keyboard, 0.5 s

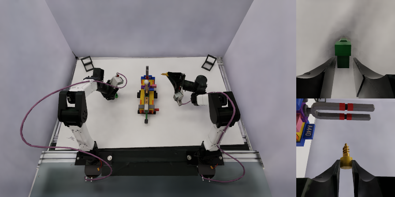R 116 758 607, -96 -4 28, 2 -100 -9, 21. L -243 925 576, 43 84 32, 58 1 -82, 34. Camera 961, -1 86 51, 100 1 0

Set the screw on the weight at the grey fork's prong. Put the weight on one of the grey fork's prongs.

R> x21 L> a4 s1 k8 j10
